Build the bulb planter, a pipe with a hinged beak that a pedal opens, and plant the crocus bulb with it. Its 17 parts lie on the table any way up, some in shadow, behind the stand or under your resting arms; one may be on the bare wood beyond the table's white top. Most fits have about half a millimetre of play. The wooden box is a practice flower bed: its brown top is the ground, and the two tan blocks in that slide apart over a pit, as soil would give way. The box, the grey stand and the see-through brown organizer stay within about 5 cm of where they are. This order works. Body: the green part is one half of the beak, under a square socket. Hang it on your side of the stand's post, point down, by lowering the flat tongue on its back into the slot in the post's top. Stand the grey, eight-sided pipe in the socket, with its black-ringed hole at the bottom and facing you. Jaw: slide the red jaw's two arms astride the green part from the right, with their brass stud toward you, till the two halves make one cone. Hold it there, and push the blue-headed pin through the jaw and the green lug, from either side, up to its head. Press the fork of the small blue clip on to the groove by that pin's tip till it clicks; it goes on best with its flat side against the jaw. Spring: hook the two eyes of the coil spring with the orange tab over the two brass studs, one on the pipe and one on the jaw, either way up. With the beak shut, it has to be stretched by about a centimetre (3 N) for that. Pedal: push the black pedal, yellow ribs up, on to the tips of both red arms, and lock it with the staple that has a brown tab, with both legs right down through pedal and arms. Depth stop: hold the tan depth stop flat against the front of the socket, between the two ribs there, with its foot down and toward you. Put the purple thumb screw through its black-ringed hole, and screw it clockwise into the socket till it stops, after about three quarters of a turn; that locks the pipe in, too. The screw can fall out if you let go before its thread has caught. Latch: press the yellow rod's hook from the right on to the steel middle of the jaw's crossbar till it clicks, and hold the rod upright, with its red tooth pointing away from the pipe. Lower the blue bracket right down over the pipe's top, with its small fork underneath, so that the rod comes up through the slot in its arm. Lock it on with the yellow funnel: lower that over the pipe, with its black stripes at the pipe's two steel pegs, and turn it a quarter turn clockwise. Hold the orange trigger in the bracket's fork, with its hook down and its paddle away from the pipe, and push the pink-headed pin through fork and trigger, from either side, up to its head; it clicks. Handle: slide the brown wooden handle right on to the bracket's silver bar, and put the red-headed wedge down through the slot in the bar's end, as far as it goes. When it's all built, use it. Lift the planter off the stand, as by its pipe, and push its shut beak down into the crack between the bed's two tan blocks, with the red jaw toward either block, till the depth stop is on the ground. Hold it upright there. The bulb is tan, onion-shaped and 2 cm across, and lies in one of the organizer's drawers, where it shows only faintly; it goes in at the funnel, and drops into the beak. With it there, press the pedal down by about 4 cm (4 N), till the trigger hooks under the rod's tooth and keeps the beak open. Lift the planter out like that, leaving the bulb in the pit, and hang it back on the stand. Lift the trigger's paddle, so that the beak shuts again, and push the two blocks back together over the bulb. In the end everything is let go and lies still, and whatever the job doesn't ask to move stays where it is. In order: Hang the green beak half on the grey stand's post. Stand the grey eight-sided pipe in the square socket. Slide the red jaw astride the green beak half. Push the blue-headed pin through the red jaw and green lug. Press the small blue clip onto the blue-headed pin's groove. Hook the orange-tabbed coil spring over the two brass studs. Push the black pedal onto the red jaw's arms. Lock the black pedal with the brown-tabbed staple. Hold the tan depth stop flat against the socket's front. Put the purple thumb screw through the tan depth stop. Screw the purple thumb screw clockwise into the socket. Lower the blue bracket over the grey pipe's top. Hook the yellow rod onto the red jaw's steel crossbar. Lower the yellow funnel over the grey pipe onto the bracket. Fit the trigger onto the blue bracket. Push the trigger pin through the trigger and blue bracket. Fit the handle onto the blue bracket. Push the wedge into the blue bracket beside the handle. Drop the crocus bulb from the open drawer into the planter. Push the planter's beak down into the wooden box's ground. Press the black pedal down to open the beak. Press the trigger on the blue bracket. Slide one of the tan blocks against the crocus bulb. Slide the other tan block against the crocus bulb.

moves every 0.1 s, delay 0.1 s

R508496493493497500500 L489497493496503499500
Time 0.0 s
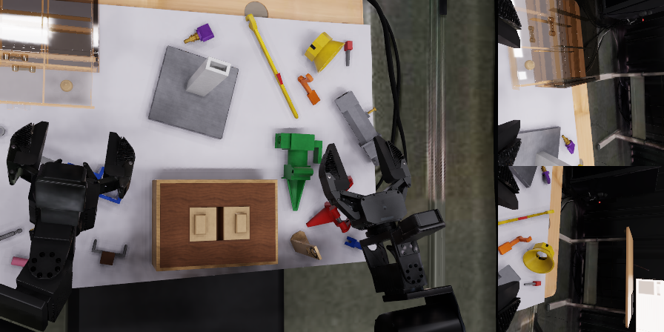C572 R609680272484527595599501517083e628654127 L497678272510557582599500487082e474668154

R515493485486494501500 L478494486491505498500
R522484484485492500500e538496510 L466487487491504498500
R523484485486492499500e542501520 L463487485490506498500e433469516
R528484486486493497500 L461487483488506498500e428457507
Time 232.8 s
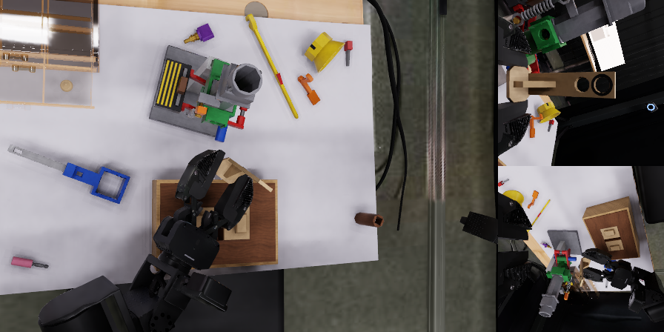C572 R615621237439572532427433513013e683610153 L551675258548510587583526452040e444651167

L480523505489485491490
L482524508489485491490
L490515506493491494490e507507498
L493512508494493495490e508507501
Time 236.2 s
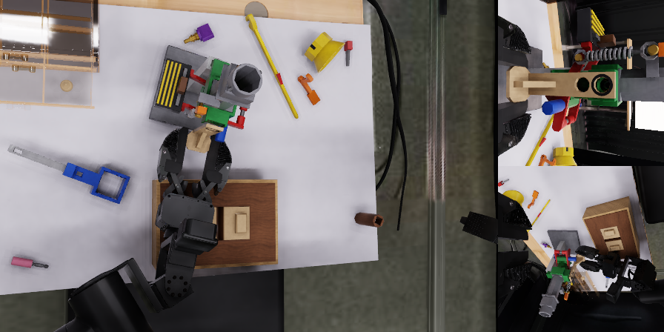C572 R615621237439572532427433513013e683610153 L543689270521525594598500478040e456661165

hold
L501500500
L501500499
L501500499
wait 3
L501500501
L501500502
L501500504
L501501504
L500500503
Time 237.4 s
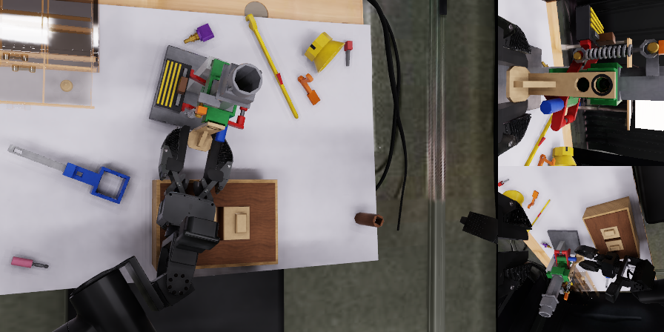C572 R615621237439572532427433513013e683610153 L543689271521525594598500478040e457662165

hold
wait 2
R491506511506497499505
R483512522511494497505
R481511518510493497500
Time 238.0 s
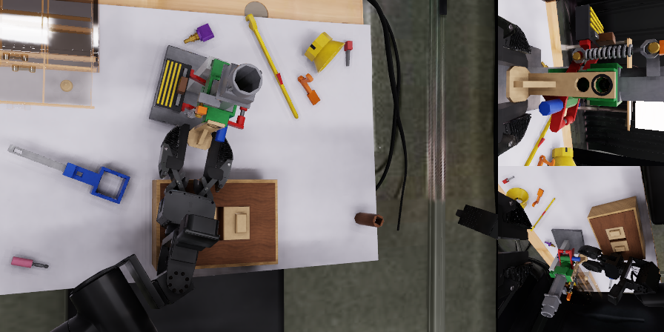C572 R612623242439571536426433505016e684610156 L543689272522526594598500478040e457662166

R481510519510493497500
R479511523512493497500
R480509519510493497500
R480509519509493497500
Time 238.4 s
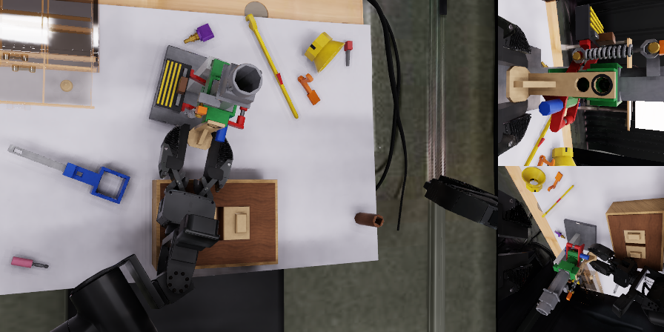C572 R605628250439568541423437489018e686610163 L543689272522526594597500478040e457662166

R479511523511493496500
R481510519510494497500
R480510518510493496500
R479512522511492495500
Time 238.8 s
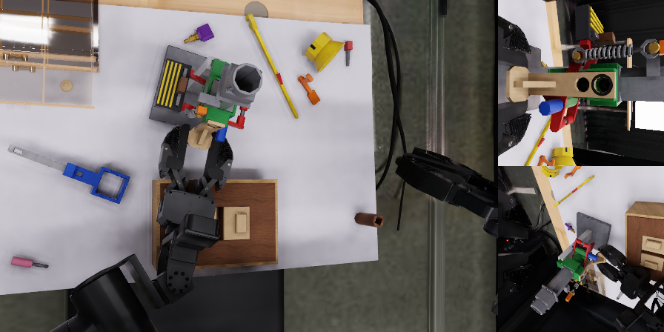C572 R598632259439564547421445473018e687607171 L543689272522526594597500478040e457662166

R481511518509493496500
R481511518508493496500
R479513522510492495500
R482512518509493496500
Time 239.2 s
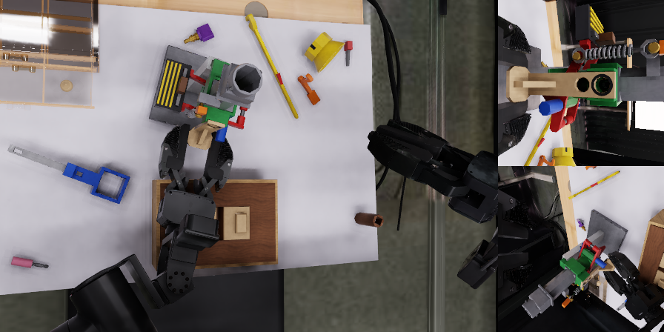C572 R590636269438561550421456457018e687603180 L543689272522526594597500478040e457662166

R482514517508493495500
R480516522509492494500
R482514518507493495500
R484515519507493495500
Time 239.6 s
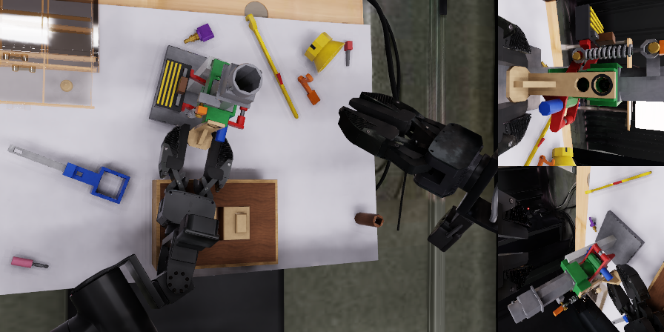C572 R583641277437558552424468444018e686597191 L543689272522526594597500478040e457662166

R481516523509492494500
R484516519507494494500
R485517518506493494500
R483518522508491492500
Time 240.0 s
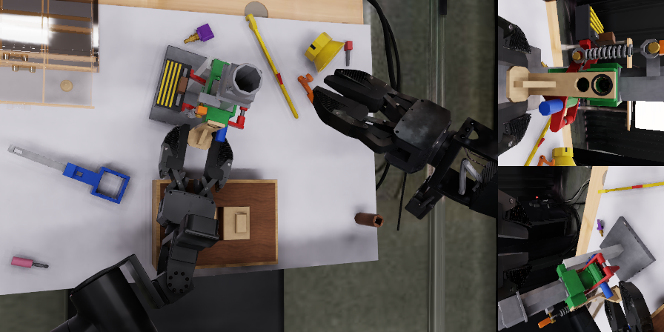C572 R576647285437557552428482433018e682592202 L543689272522526594597500478040e457662166

R487515518506493494500
R486516518506492493500
R484519523508490491500
R488514516505493494500
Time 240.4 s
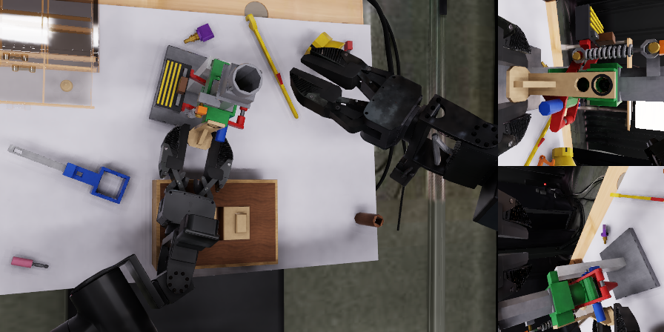C572 R569653293436558551437498422018e676588214 L543689272522526594597500478040e457662166

R490515516505494493500
R486519520508490490500
R485522521509488489500
R488523520509488488500
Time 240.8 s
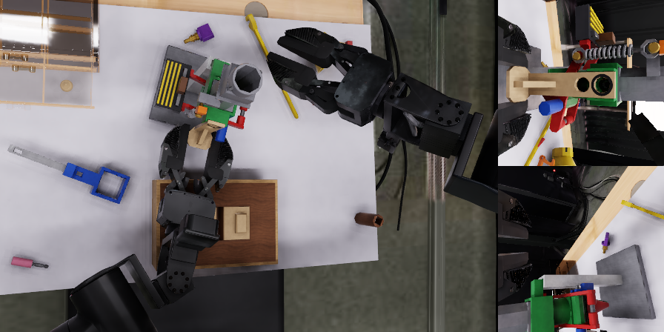C572 R563659300437560549449514415018e669586225 L543689272522526594597500478040e457662166

R489523517508488488500
R490522516508488488500
R492523514508488489500
R492523512508488489500
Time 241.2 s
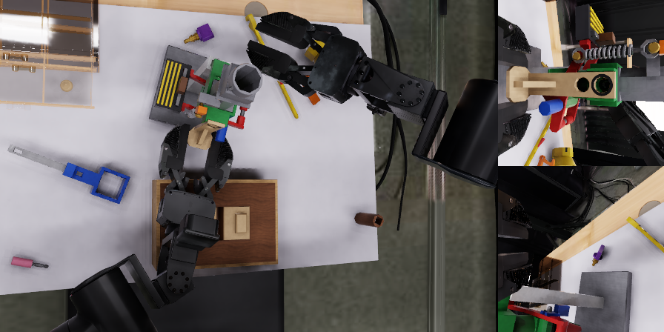C572 R558667306438564545469533411018e659585233 L543689272522526594597500478040e457662166

R493524510508488488500
R492523508508487488500
R493524506508487489500
R494524505508487489500
